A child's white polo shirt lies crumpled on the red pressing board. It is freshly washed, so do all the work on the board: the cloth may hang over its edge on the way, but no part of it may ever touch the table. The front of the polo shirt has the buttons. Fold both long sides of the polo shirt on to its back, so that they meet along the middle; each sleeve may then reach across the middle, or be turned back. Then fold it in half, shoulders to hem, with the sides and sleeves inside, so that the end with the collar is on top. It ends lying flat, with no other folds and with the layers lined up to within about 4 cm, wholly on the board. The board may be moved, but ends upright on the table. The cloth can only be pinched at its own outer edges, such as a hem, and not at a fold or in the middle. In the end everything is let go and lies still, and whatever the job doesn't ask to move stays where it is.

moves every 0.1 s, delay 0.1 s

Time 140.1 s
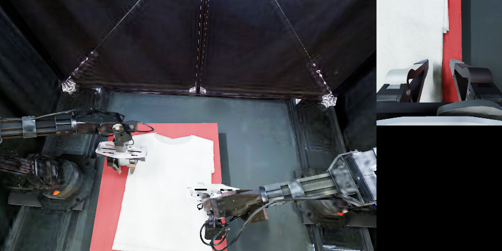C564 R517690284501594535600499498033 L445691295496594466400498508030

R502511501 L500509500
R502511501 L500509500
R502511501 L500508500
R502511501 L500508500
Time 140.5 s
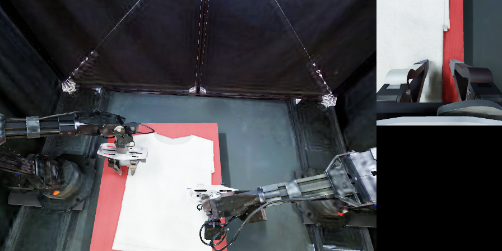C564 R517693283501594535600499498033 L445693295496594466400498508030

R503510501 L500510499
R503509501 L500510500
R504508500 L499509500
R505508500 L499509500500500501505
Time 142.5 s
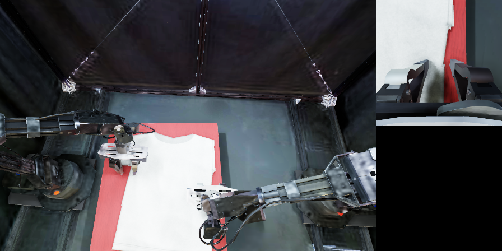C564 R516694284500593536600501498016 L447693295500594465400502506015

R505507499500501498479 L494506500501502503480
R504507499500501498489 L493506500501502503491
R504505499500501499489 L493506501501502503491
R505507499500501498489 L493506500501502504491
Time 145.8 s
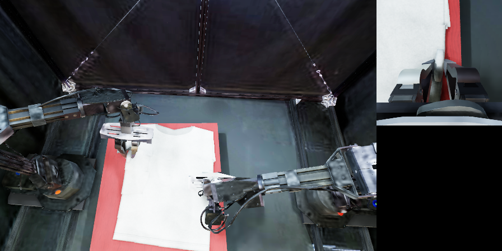C564 R518693293502593535600499497012 L452675305490594466401492507010

L523475497500501504500
L528482496500501504500
L534488497500500504500
L531491496500500503500
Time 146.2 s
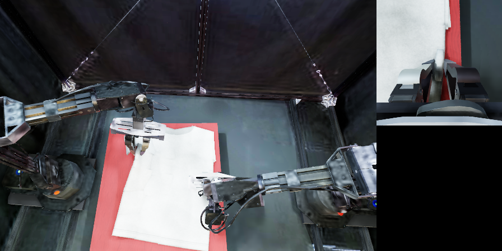C564 R518693293502594535600500497012 L462668305485593467401487507010

L530503495
L531514496500500499500
L528517495
L523523496500501495500
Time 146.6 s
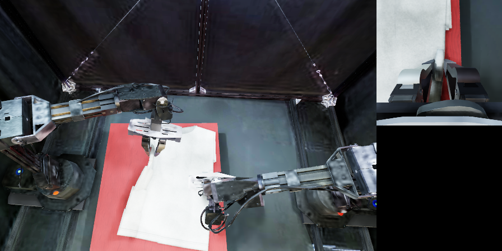C564 R518693293502594535600500497012 L473673304484593467401486507010

L519529496500500494500
L515529496500500494500
R498485500500500499500 L511529495499501494500
R496470499500500497500 L509535495499501494509
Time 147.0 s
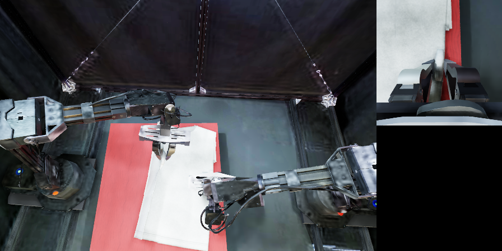C564 R518693293503593536600498497012 L479680304492594467400494506011

R494464500 L507534496499501495500
R489461500499500498500 L502526497500501498514
R485461500499500497500 L499509496500501499512
R484465500500500497500 L497501496499501500506
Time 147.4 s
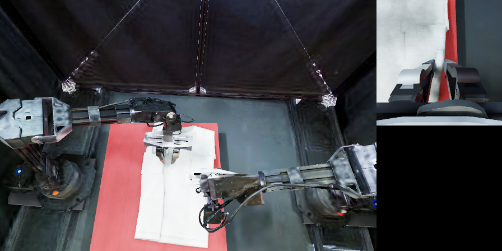C564 R515678293506593535600495496012 L481689304496594467400498507023

R479471499500500495500 L498500496
R473473500500500494500 L498499496
R474478500500500495500 L498499496
R472486500500500497500 L493485497
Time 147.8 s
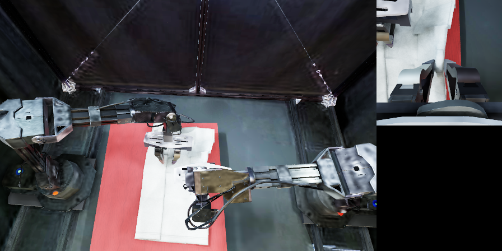C564 R508669294511593535599489496012 L481689304496594466400498507023

R469491500500500497500 L489469498
R466494500499499497500 L487459499
R466506501500500499500 L488468503504504498500
R466517501500500502500 L490479506507508497500
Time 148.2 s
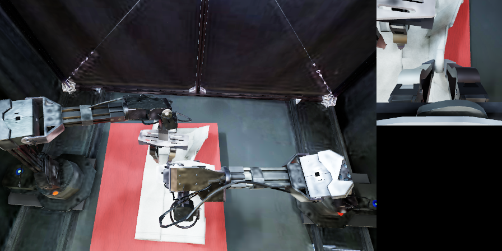C564 R497668294514593534599486496012 L476680302494594466401497510023

R470520500500500503500 L492488506507509497500
R476526500500499504500 L492492506508511498500
R480531500500499504500 L490495507509513498500
R483531501500500504500 L491496506508512498500
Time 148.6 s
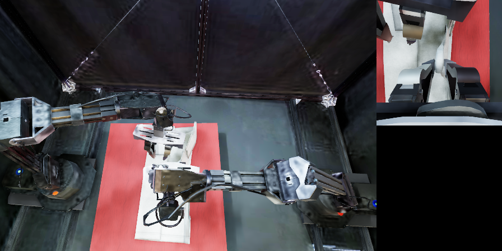C564 R488676295509593535600491497012 L473678305492597475403498523023

R486536500500500505500 L490496509509514497500
R486544499500500507500 L489496512510516496500
R491533499499500505500 L492495509508511496500
R496511499499500504514 L492496510508512496500
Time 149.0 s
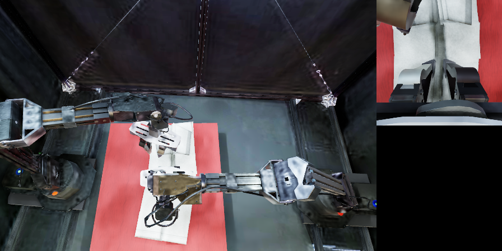C564 R484690295504593536600497497013 L469678309493599487408498540023

R498497498499500503511 L491498514509515496500
R499493499500500502506 L491497517511518494500
R499492499 L491496518511518493500
R504478499 L493496517510516493500
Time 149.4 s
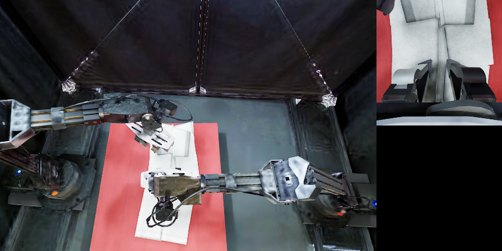C564 R484691295503593535600498497022 L466677314497600497417499556023

R509465499 L494497516508514494500
R512457498 L495498515507512494500
R514469501496505501500 L495498517508513493500
R515482503491511501500 L494498520509515492500
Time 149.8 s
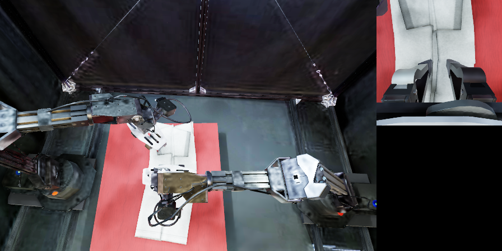C564 R487680295503594534600499495022 L465677318504600505429499571023

R517492509488515502500 L497498520509517490505
R517496514487517502500 L498498519508517490505
R516498517487517503500 L501500518508517489500
R516499518486518503500 L501502518507517489500
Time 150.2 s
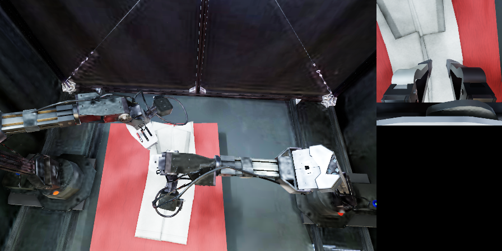C564 R494678299506598519597499475022 L464677324517598511448499585027

R515499519486517504500 L503503517506517489500
R514499520486517505500 L503503517506516488500
R512500521487517505500 L504504516505516488500
R511499522487518506500 L504504516504516488500
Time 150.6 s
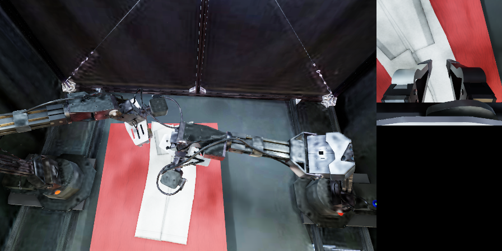C564 R499677307502600503589499455022 L465679329533594511469499595027

R509500523487518507500 L504505516502516487500
R507499521488517508500 L504506515501515488500
R504500513492512505500 L504504512500508491500
R501501510493510505505 L504504510500507492500
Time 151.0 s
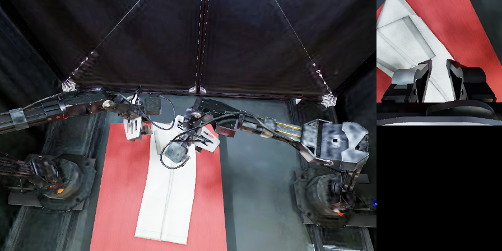C564 R503677316492599490578500437022 L466681334547588505491500600027

R499502508493510505505 L505506509500509492500
R499502507493510506500 L504507510499509492500
R500501508495508504500 L503505508498504495500
R499502506495506503500 L503505506498503496505
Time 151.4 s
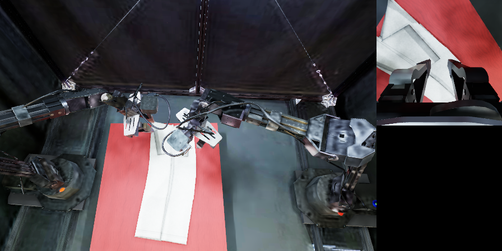C564 R503677318486598486571500430026 L467682336554584500501500600027

R497502504496506503500 L503504506499504496505
R498503505495507504500 L502505507498505495500
R498503507495507505500 L502505507498505495500
R498503508495508505500 L502506507498505495500
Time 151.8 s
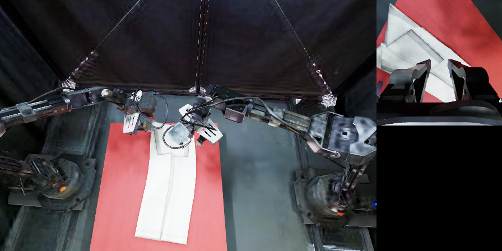C564 R503677321480596483566500424026 L468683338558581494511499599031

R498502505497506503500 L502504504498503497500
R498502500498503501500 L501503503
R498502497 L502501502
R498501497 L502501502
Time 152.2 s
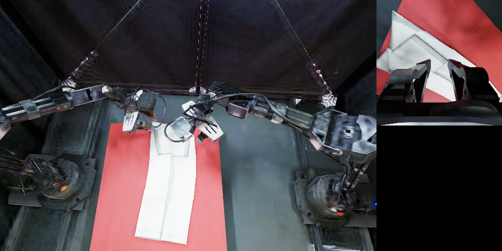C564 R503678322478596482563500422026 L468684338559580492513500599031

R498501497 L502500502
R498502497 L502500502
R499502497 L501499502
R499501498 L501499502
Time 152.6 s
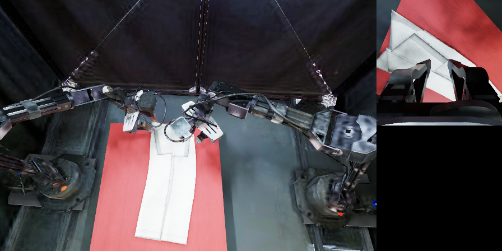C564 R503677322477596482562500422026 L468684338559580491513501599031

L501499503
L501499502
hold
hold
